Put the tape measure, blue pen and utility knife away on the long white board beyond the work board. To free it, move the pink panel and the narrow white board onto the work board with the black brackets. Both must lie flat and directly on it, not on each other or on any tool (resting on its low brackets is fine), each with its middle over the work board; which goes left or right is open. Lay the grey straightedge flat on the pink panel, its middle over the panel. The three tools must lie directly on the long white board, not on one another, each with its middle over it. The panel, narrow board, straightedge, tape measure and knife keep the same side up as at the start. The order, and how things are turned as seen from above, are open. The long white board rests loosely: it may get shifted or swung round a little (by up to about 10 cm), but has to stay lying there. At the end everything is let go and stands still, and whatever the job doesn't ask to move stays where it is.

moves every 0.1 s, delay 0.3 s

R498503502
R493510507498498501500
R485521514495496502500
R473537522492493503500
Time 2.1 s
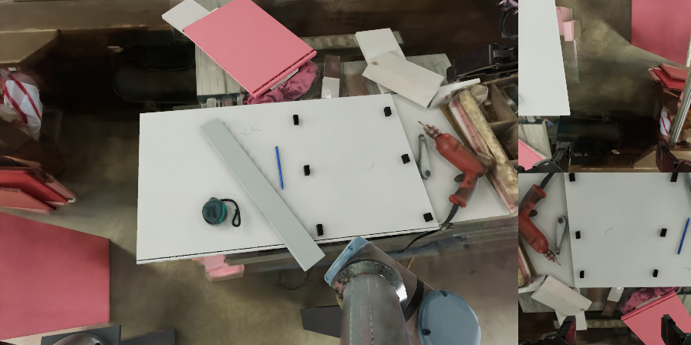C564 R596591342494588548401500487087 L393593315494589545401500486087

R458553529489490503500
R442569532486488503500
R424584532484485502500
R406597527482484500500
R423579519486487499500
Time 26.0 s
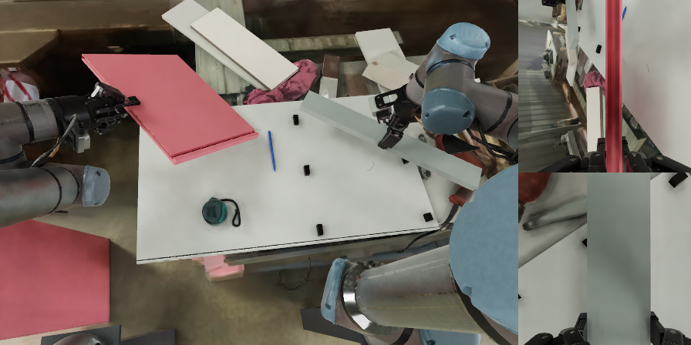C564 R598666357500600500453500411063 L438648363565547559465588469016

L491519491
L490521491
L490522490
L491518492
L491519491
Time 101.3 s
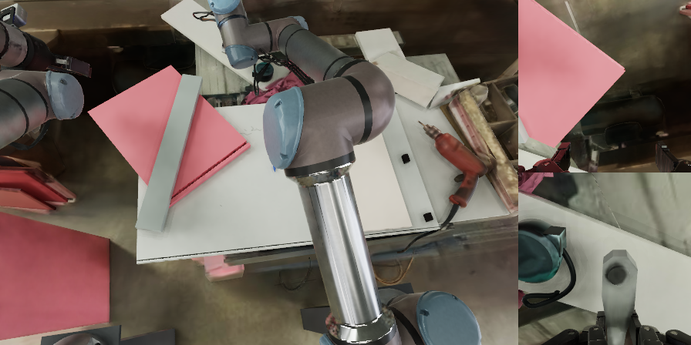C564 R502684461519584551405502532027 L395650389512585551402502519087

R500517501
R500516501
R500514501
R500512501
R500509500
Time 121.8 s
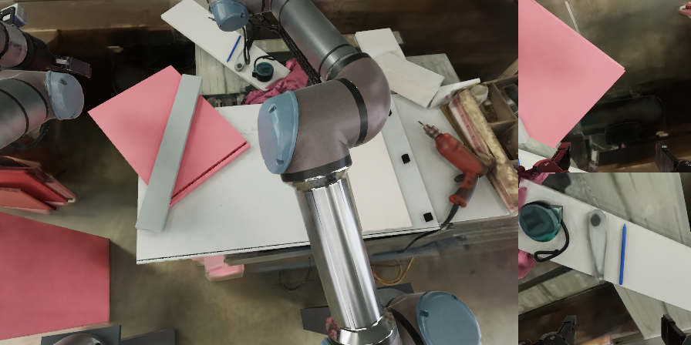C564 R495659464519584550405503532087 L395650389512585551402502519087

R501495500
R501495500
R501496500
R501497500
hold
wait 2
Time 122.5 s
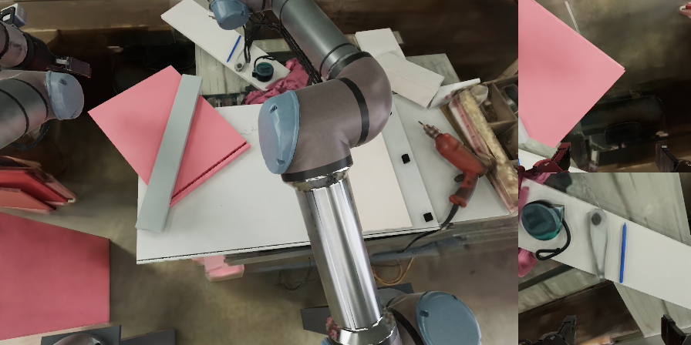C564 R495657464519584550405502532087 L395650389512585551402502519087

hold
hold
hold
hold
hold
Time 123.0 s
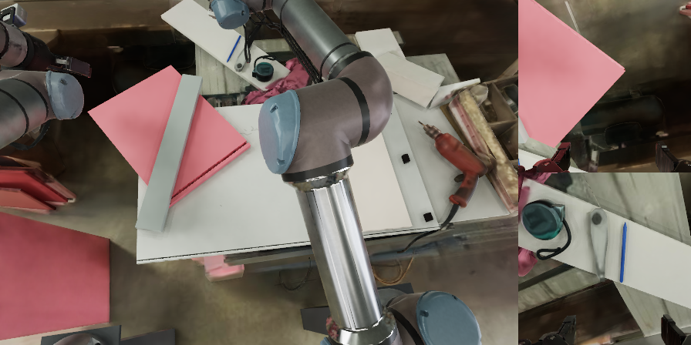C564 R495657464519584550405502532087 L395650389512585551402502519087

hold
hold
hold
hold
hold
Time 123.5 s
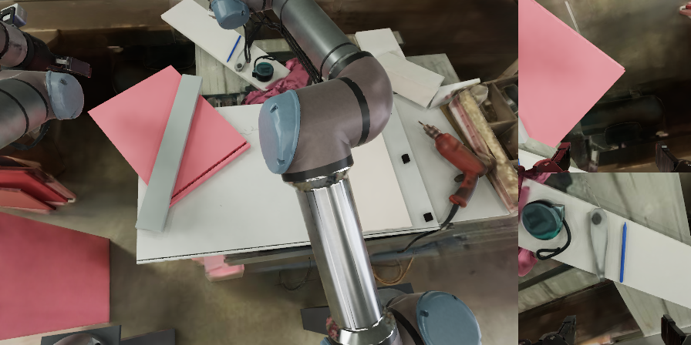C564 R495657464519584550405502532087 L395650389512585551402502519087

hold
hold
hold
hold
hold
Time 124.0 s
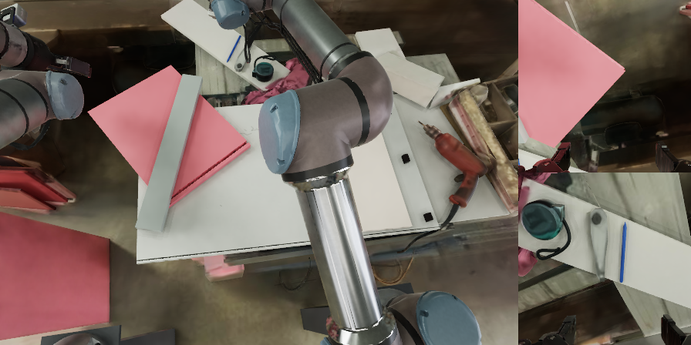C564 R495657464519584550405502532087 L395650389512585551402502519087

done
